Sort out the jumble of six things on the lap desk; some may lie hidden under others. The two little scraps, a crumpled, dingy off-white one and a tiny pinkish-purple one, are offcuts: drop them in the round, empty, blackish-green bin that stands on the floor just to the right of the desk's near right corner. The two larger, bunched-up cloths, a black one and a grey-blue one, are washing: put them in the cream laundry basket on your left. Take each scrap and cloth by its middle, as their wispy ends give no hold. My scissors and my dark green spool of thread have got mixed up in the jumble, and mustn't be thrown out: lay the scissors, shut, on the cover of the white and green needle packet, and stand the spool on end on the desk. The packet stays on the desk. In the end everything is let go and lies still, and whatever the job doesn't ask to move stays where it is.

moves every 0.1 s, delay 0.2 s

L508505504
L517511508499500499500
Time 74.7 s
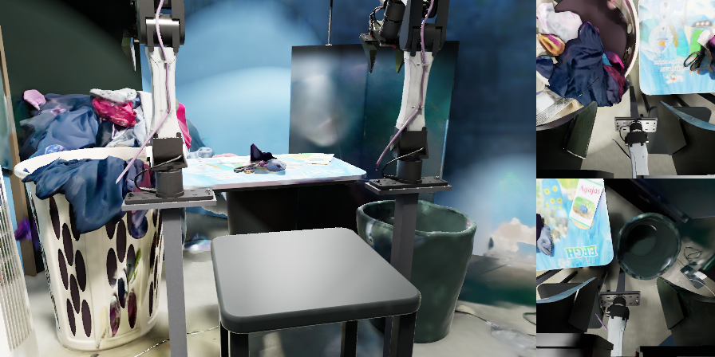C514 R593495579490588547598500520087 L420495545489587548598500522087

L527517512498500498500
L532517515499498498500
L529515515500496498500
L529515515501494498500
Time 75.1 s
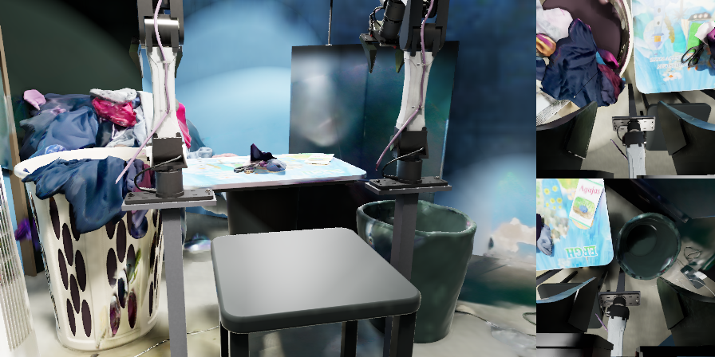C514 R593495579490588547598500520087 L426500547492589544598499518087

L529516516501493498500
L528516516501494498500
L529517518500494498500
L529519519500494498500
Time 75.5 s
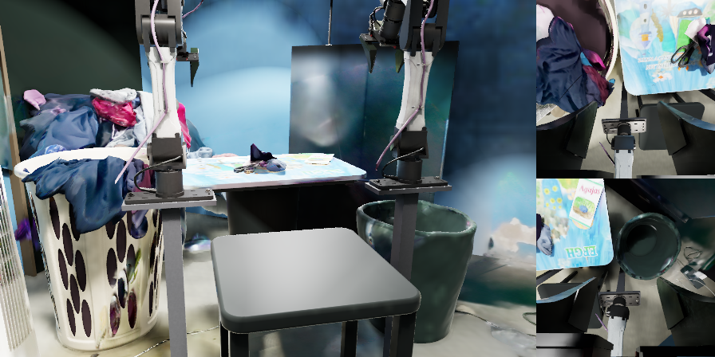C514 R593495579490588547598500520087 L438507551495591542598498517087

L528520519499494498500
L529522518498494498500
L530522519499494498500
L529521518499495498500
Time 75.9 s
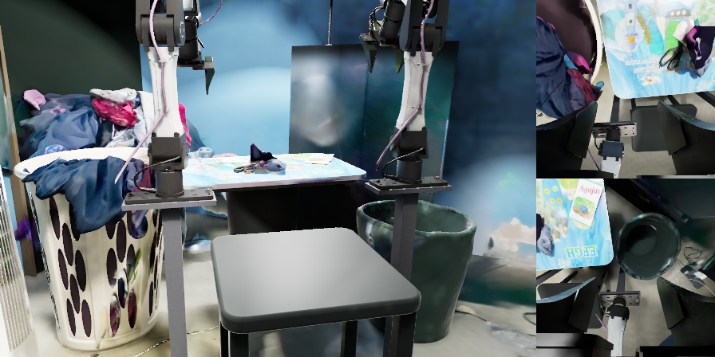C514 R593495579490588547598500520087 L447513556496592540598496518087

L530522518498495498500
L531522519498494498500
L530521517498495498500
L531521518499495498500
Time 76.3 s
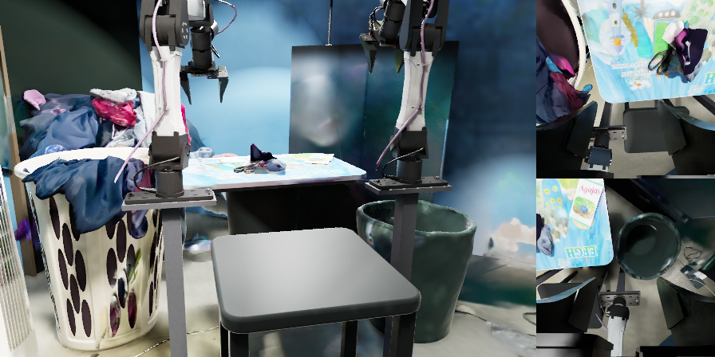C514 R593495579490588547598500520087 L456519560497593537598495519087

L532520518499495498500
L530519518499495498500
L532519519499495498500
L533516521500495497500
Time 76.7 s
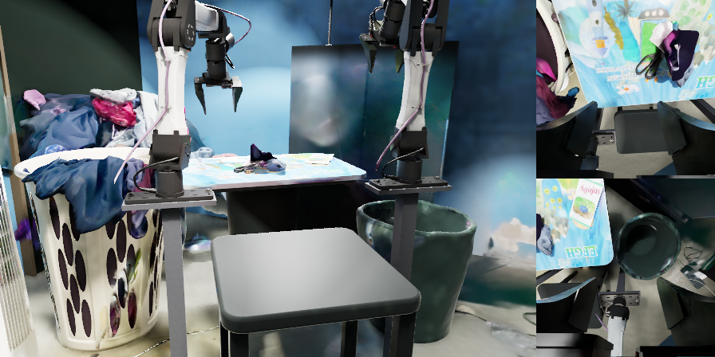C514 R593495579490588547598500520087 L468528565499595533598494520087

L532512521501496497500
L534513521501496497500
L535515521500496497500
L534515520500496497500
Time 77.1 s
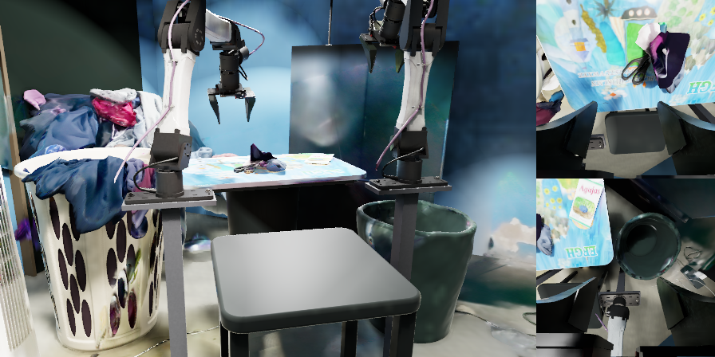C514 R593495579490588547598500520087 L477535570500595530597493521087

L533515518500496497500
L530513516500496497500
L527510515500497497500
L524508513500497497500
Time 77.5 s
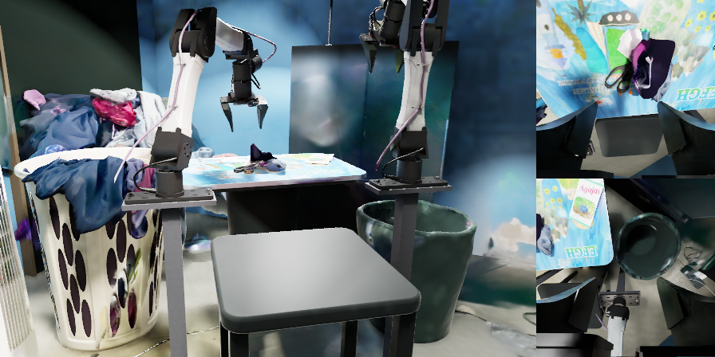C514 R593495579490588547598500520087 L486541574501596528597492522087

L519506509499497498500
L517505507499497498500
L515504505499498498500
L514505503
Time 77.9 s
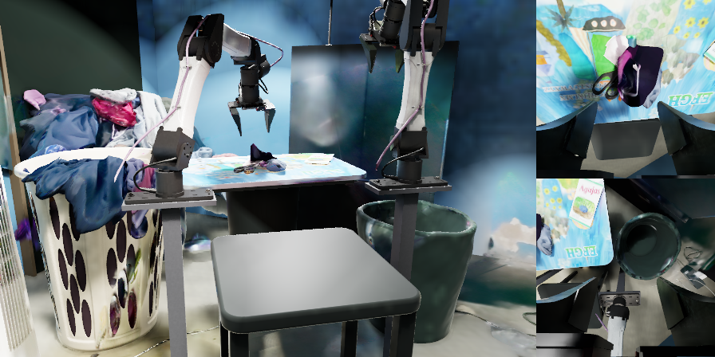C514 R593495579490588547598500520087 L492544578502596528597491523087

L513505503
L514504504
L514504504499498498500
L512503504499498498500
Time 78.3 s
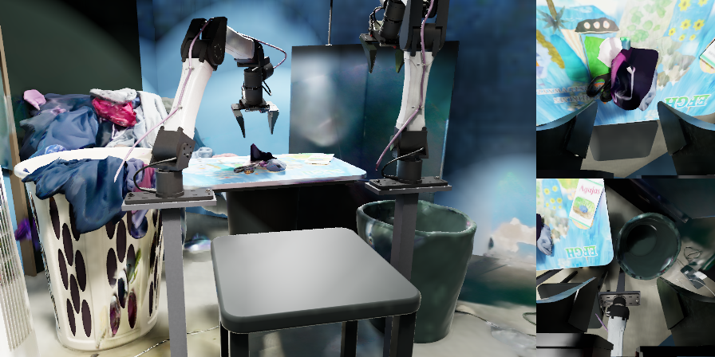C514 R593495579490588547598500520087 L494546579503596528597491523087

L509503502
L508501501
L507500500
L507500500
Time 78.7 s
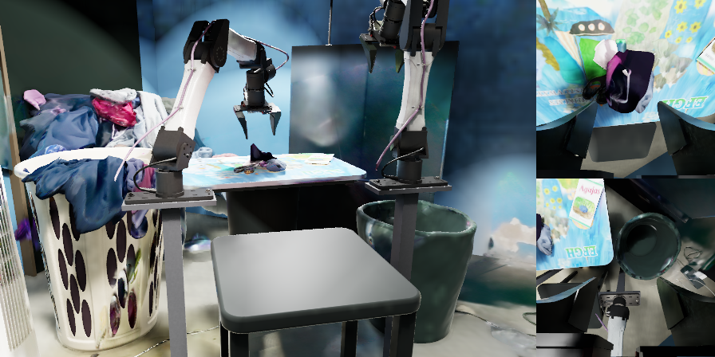C514 R593495579490588547598500520087 L496547580503596528597490524087

L507500500
L507500500
L506501499
L503501497
L500501497
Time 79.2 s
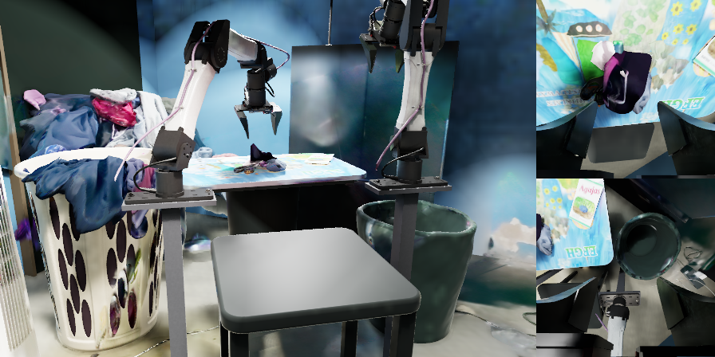C514 R593495579490588547598500520087 L497547581503596529596489525087

L499501497
L499500498
hold
L501512498496500502500
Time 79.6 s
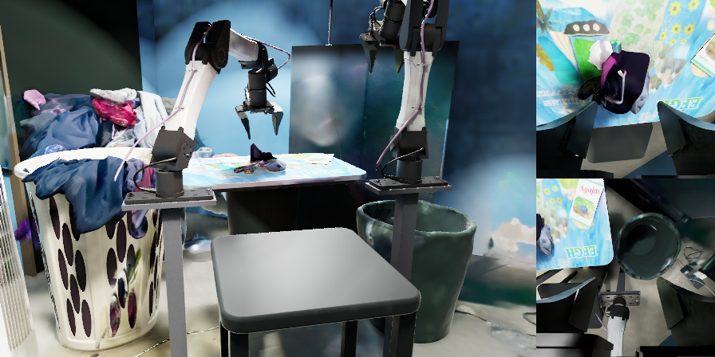C514 R593495579490588547598500520087 L498547581504596528596489525087

L502524496494500503500
L502538494491500504500
L500545493489501505500
L499545494489500505500
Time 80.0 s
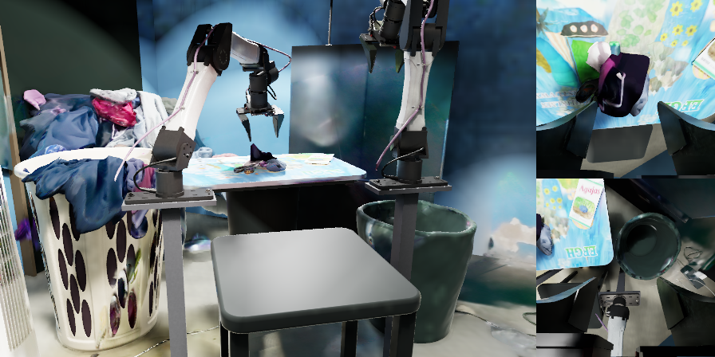C514 R593495579490588547598500520087 L499550582503597526596490526087

L500547496490500505500
L500535497493500504500
L500523498495501503500
L501510500
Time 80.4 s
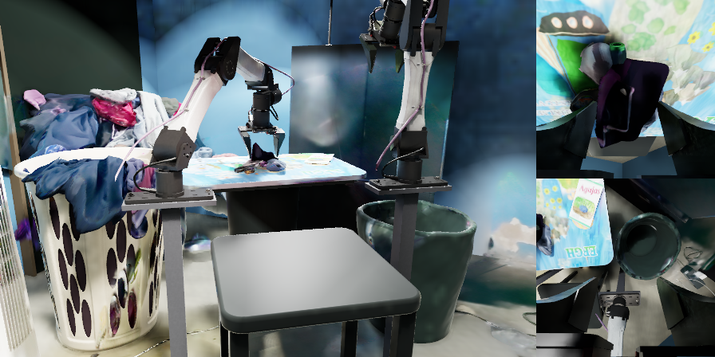C514 R593495579490588547598500520087 L498568580497599513596500527087

L499505500
L498502498
L498501498
L498501497
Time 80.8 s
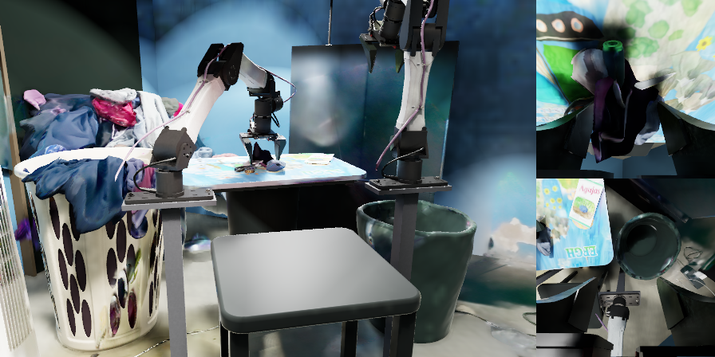C514 R593495579490588547598500520087 L499570580497599512596500526087

L497502497
L497503496499501501460
L497502496499501501460
L497502497499501501460
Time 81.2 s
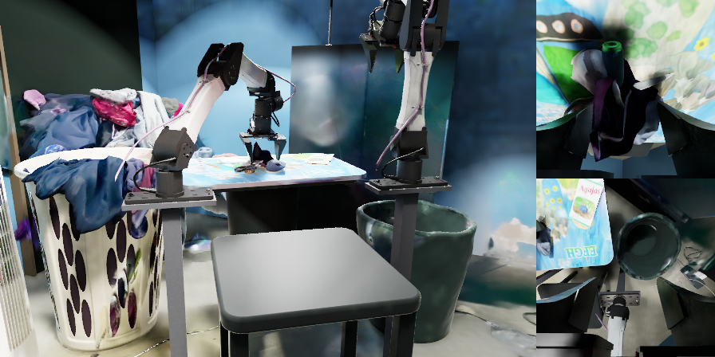C514 R593495579490588547598500520087 L499569581497599512596500526075

L497502497499500501460
L497502497499500501460
L497494497500500500490
L498487497502500500490
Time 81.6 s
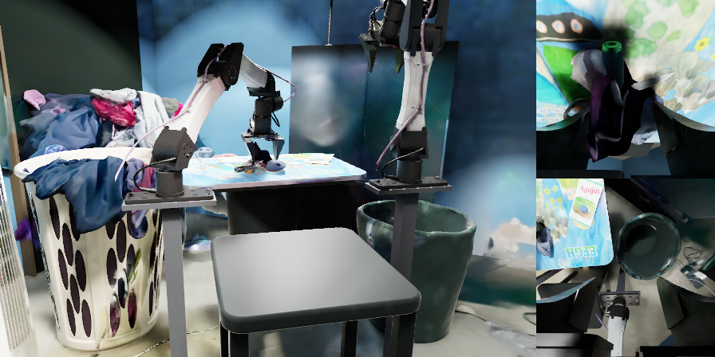C514 R593495579490588547598500520087 L499570581497599512596500526074

L498470498505500498490
L498454498509500496490
L500436501513500494490
L502422505517500492490
L503425508517500491490
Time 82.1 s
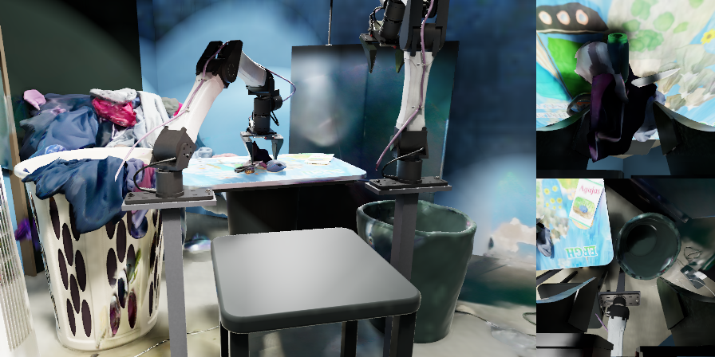C514 R593495579490588547598500520087 L498567578497599512596500526074

L502437505515500493490
L500459502510500496490
L500474501506500497490
L499481501504500498490
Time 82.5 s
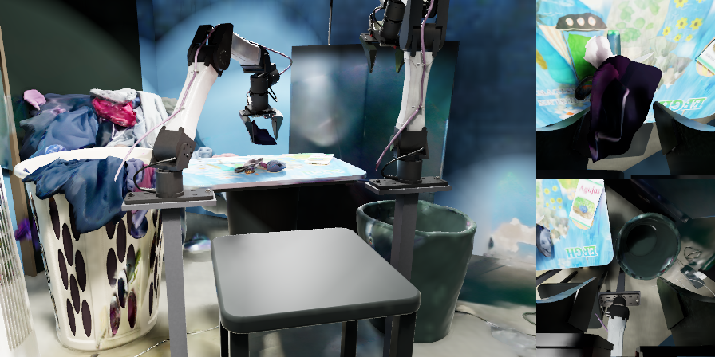C514 R593495579490588547598500520087 L499549580504597526596489526074

L500482501504500498490
L500481502505500498490
L500481503505500498490
L500482503505500498490
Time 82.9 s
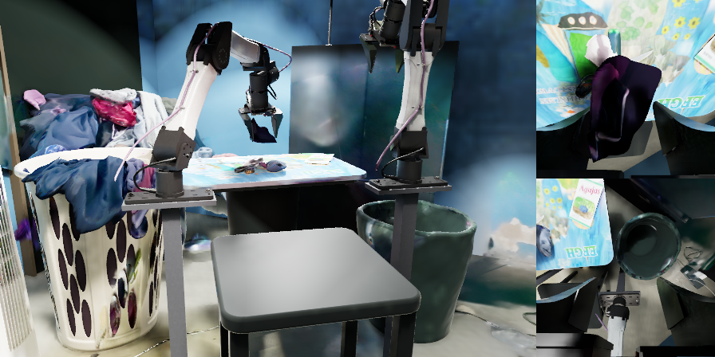C514 R593495579490588547598500520087 L499549580504597525596489526074

L501484503505500498490
L500489502503500499490
L500496502
L500502502
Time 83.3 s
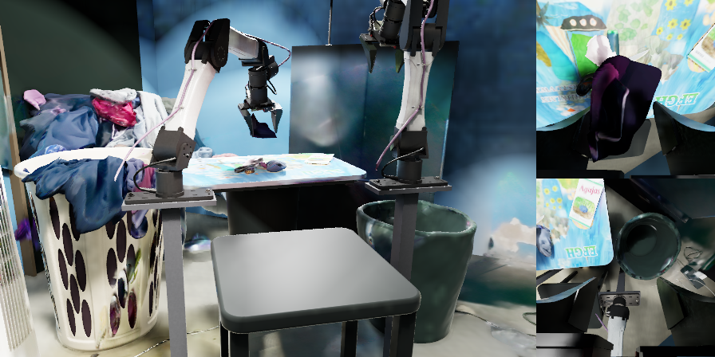C514 R593495579490588547598500520087 L499544580506596529596487525074

L500502502
L500502502
L500502502
L500502502
L500502502
L501502502
L501502502
L501502502
L501502501
L500503501
L500504500
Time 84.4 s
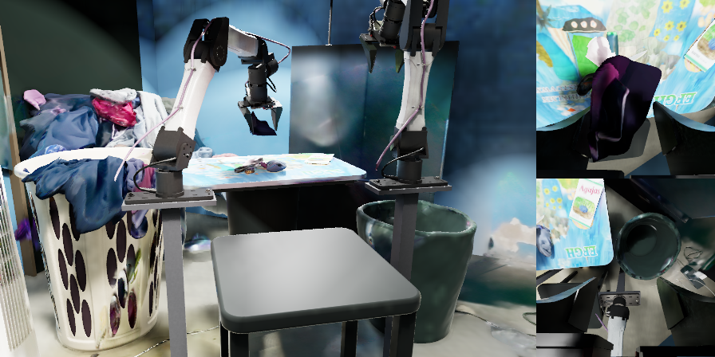C514 R593495579490588547598500520087 L499543580506595530596486525074

L500504500
L500504500
L500503500
L500503500
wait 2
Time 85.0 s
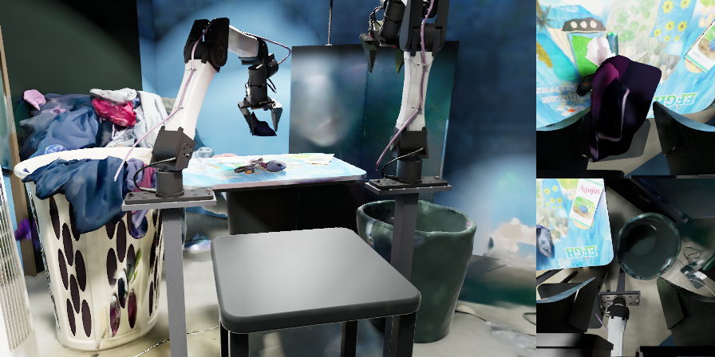C514 R593495579490588547598500520087 L499544580506595529596487525074

hold
R491506499499502500500 L488499500500499500490
R482511499498504501500 L476499500500498501490
R471517499497507502492 L463498499500497501490
R468517499499510502492 L452495499501496501490
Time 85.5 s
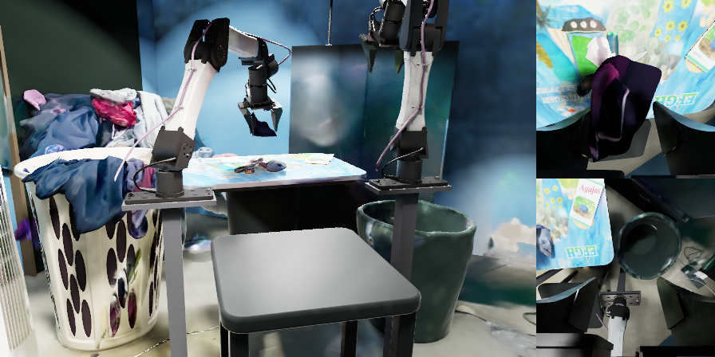C514 R591498579489589545598502521087 L498545580505596528596488525074

R470515500500513502495 L452485501504496500490
R471514500501514502494 L456478504507497499490
R471513501501516502494 L459478505508497499490
R471514501501515502500 L459482503507497499490
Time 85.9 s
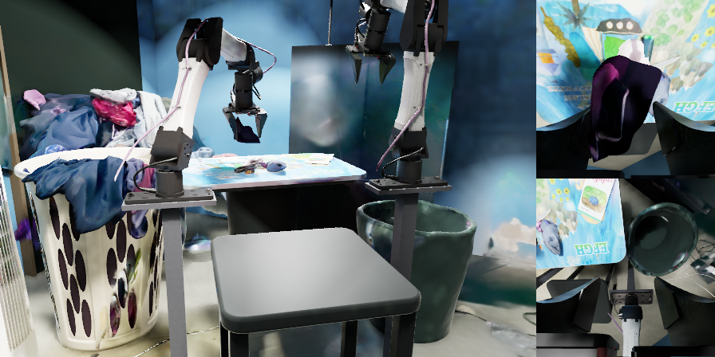C514 R579505578490591540599504517077 L482547579500597524595493531074

R470515502501515502495 L457485502506497500490
R469518503500516502495 L456486503506497500490
R470519504499515502500 L458485503507498500490
R469522505498515501495 L457485503507498500490
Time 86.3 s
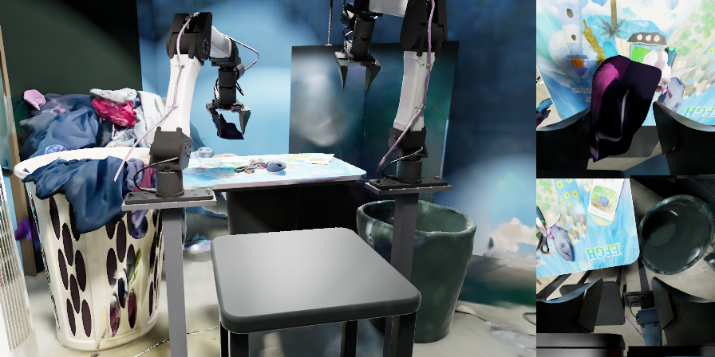C514 R569510576491592539599506509071 L470545579497597525594494535074

R468524505498516501495 L457485502507498500490
R468524504498515501500 L459486503507498500490
R468524504498515501500 L459487502506498500490
R468524504498515501500 L459488502506498500490
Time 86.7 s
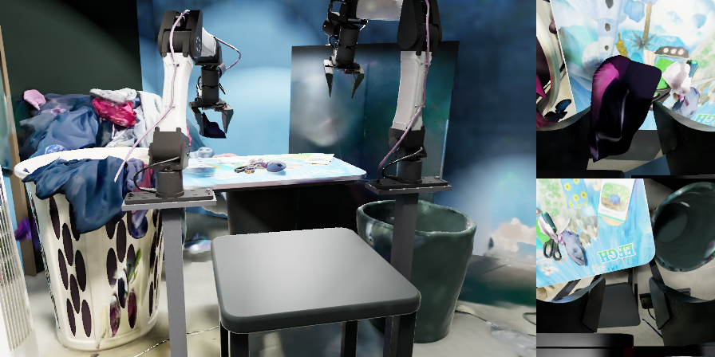C514 R558516576493593537600508500065 L455545580494596526592495539074

R468524504497514501500 L460488501506498500490
R468525503497514501493 L459488501507498499490
R467525503497514501493 L459487501507499500490
R468523503498514501500 L461487502507499500490
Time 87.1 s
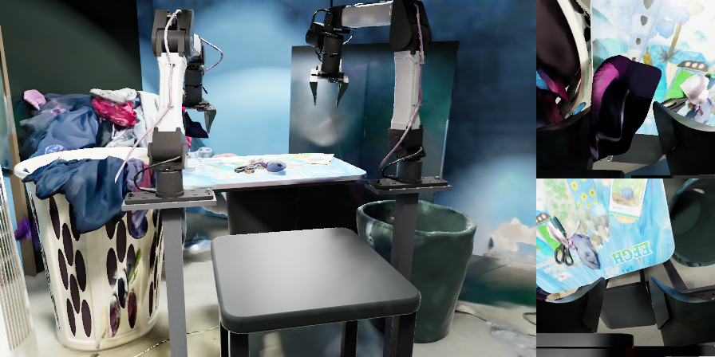C514 R546524575495594533599509488062 L439545580490596525590498543074

R467522503498513501500 L461487503507499500490
R465521504499514501500 L460487504507499500490
R465518504499513501500 L461488506507499500490
R463517505500513502495 L459488508508498500490
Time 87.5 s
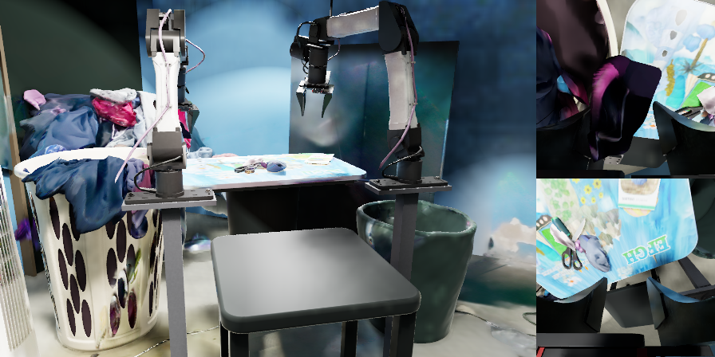C514 R536531574497596528598509480058 L427545579488596525589499546074

R463516505500513502495 L459490510508499500490
R465516505499513502500 L460494510507499500490
R464517505499513502500 L458498511506499501490
R464519504498513502500 L458499511505499501490
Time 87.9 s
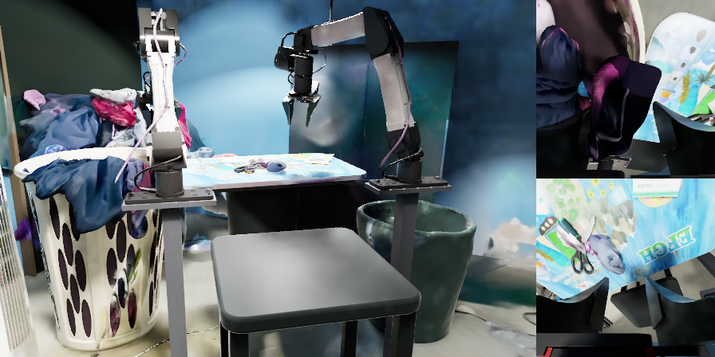C514 R523539573499597525595509470053 L411542578485595527586499551074

R464518502498512502500 L458499511505498501490
R463519500497512502500 L457498510506498501490
R462520499497512502500 L457498508505498500490
R463520498496511502500 L458498507505499500490
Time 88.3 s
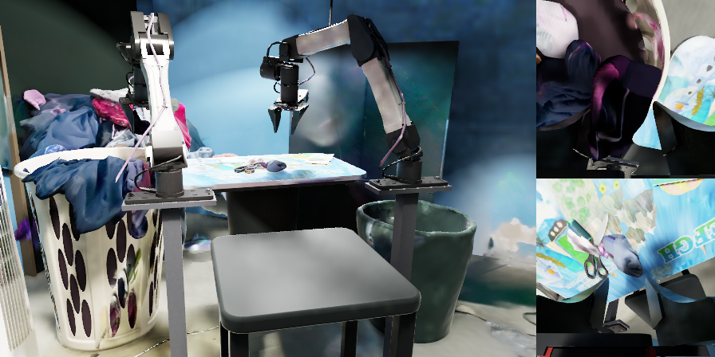C514 R514545574499597523592510462053 L399543579482594527584501554074

R465521497496511502500 L459498507504499500490
R468519496495511502500 L465499504503499500490
R473517496495510501500 L471499503
R478514495495508501500 L478500500502500499490
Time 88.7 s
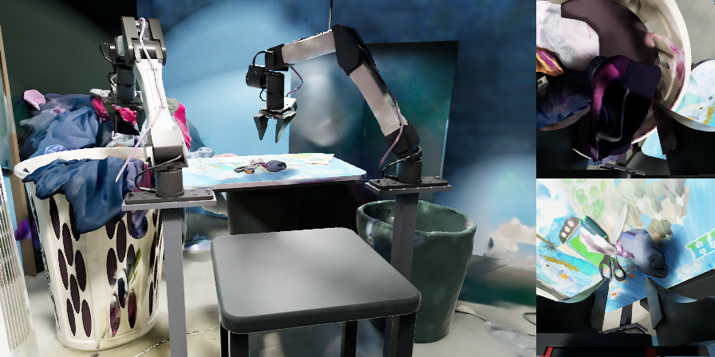C514 R501552574498598522587512453053 L383543581478593529582502557074

R486512493495507499500 L485500499
R491511492495506498500 L488500499501500498490
R493510492495505497500 L489500501
R496510491495504496500 L490500501502499498490
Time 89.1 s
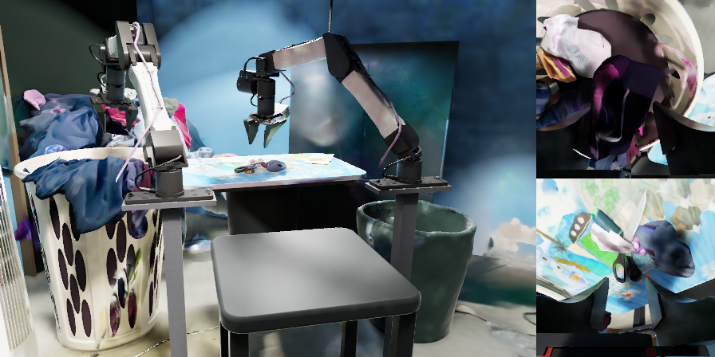C514 R493555575495598521584515447053 L376543581476593529581503558074

R499510491495503496500 L491501499501499497490
R500510490495503496500 L492501499501499497490
R500510491495503496500 L491500500502500498490
R498510491495503496500 L492500499
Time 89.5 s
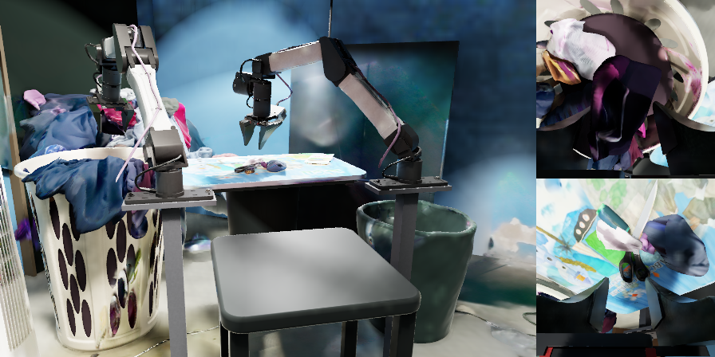C514 R490556575495598521582516445053 L372543582475592529581503559074

R500510491495503495500 L495500500502500497490
R504509490495502495500 L497500501502500497490
R506508490495502495500 L500500501501500497490
R508507491495501495500 L501500500501500497490
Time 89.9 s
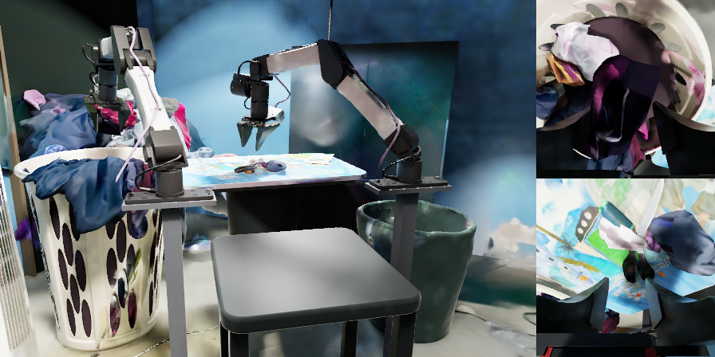C514 R488557575494598520581516444053 L370543581475592529580503559074

R508506491495501495500
R508507491496501495500
R507506492496501495500
R504504494497501497500
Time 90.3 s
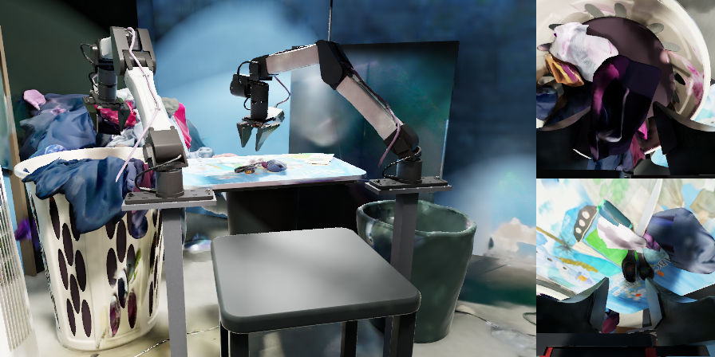C514 R488557575495598519581515443053 L370543581476593530581502559074

R502502496
R502500498
hold
hold
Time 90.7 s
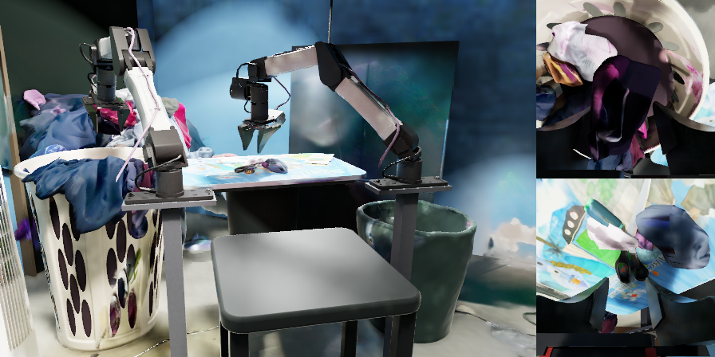C514 R490559573499599516581510442053 L370543581478593530581500559074

hold
R499509502500500498500 L500510501
R499520503499500497500 L500520502
R499528503498500496495 L499535503
R501532502497500495495 L498544505
R499526503498500496500 L496537509503500503490
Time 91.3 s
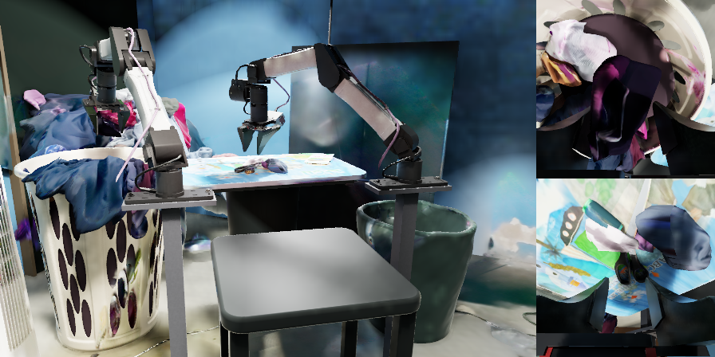C514 R489561573500599515581508442052 L371546581479593529581500559074

R497517504 L494537512505500504490
R498510504 L493539514505500504490
R499506503500500500500 L494538513504500503490
R499508503500500499500 L495541513504500503490
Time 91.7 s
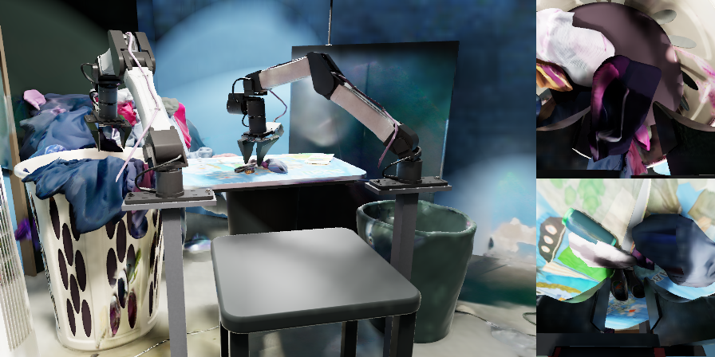C514 R490570573505599512581502442049 L371559580480594527581500559074

R499511503 L496543512504500503490
R499511503 L497539510504500503490
R500511503500500499500 L497542511504500503490
R500511503500500499500 L497543511504500503490
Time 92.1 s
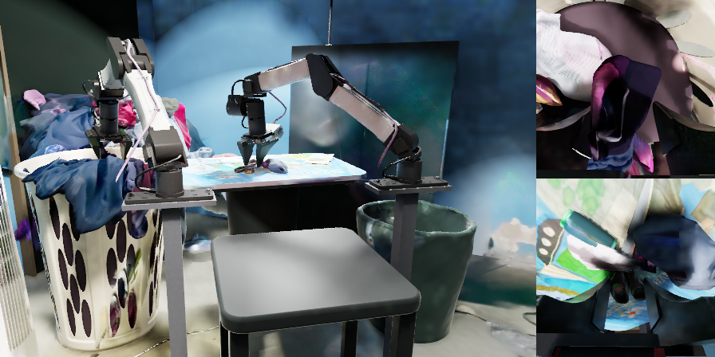C514 R490571573506599511581502442049 L370571581480594527581500559074

R499512503 L497539511504500503490
R499509503 L498537509503500503490
R498506504 L498533509503500503490
R498506504500499500460 L499522508503500503514
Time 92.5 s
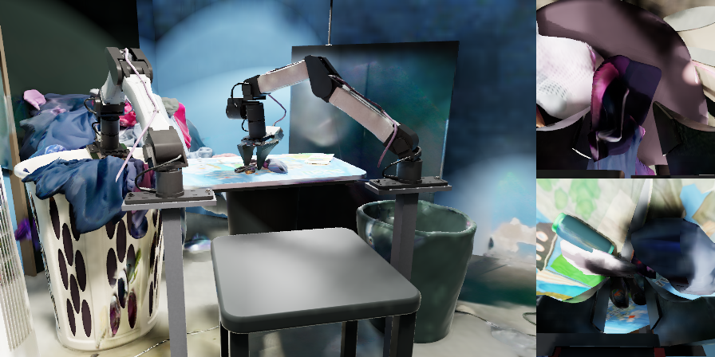C514 R490573572507599510581500442049 L370584582479594528581500559074

R498506504500499500460 L500513506503500502514
R499506503500499500460 L501506505502500502513
R501505502500499499460 L502505504
R501505502500499499460 L502505502
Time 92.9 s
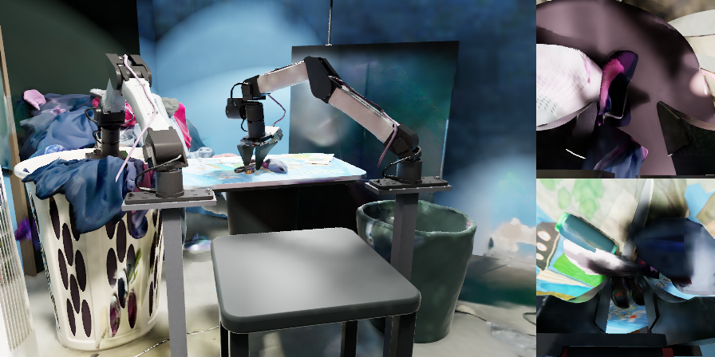C514 R489573573507599511581501442044 L369590584478593529581500559086

R501505502 L502505502
R500505501 L503505501
R500505501 L504493499
R500505501 L503480498
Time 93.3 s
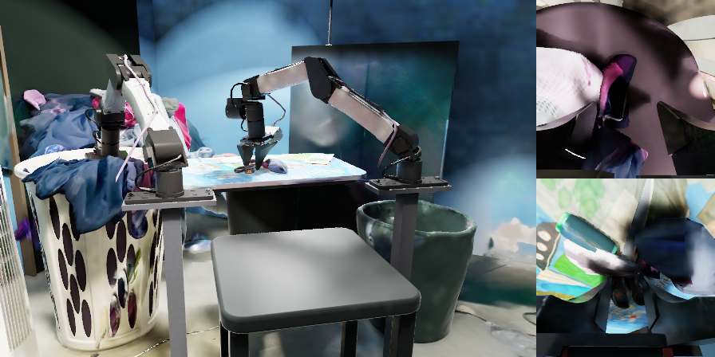C514 R489573573507599510581500442044 L369590584478593530581500559086

R501499501501500500490 L502464496
R500493501502500501490 L501450494
R500489500502500502490 L501440493
R500471501504500505490 L503427492
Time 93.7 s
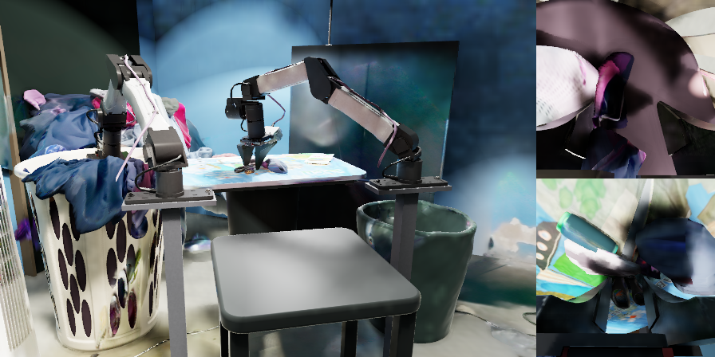C514 R489573573507599510582500442044 L370590584478593530581500559086

R500453501506500508490 L505419490
R500443501507500510490 L507414488
R497434504508500512490 L510412487
R494439506508500512490 L510428488
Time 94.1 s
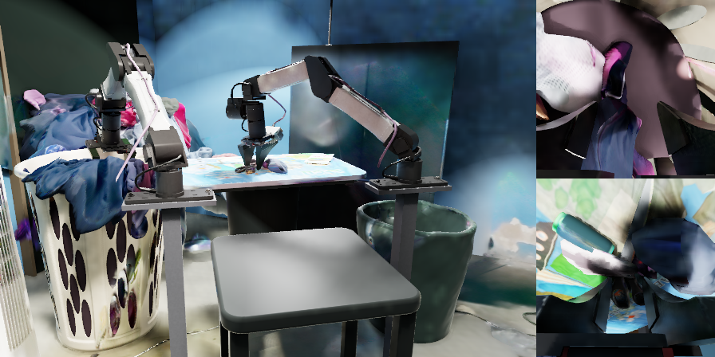C514 R491572572507599510582500442044 L371573582478593530581500559086

R495451504507500510490 L510447488
R497463503505500507490 L509463489
R497468502505500506490 L508470490
R498468502505500506490 L506468492
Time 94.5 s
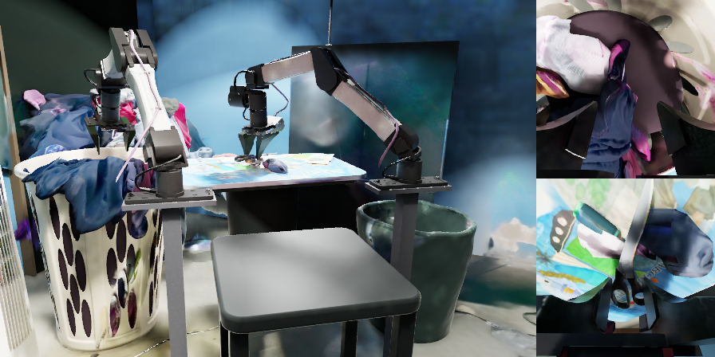C514 R490564573502599513581506442044 L372560581477592532581500558086

R498468503505500506490 L504465495
R498470503504500506490 L503464496502499501500
R497473503504500505490 L503466496503499502500
R498482502503500504490 L502467497503499502500
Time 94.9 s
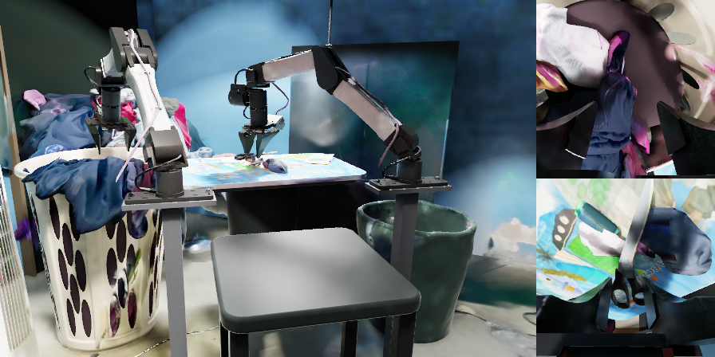C514 R490562573501599514581508442044 L374559579479594529581500558086

R499492501 L502469496503499502500
L503471496502499501500
R500503501 L503472496
R500503502 L503472496
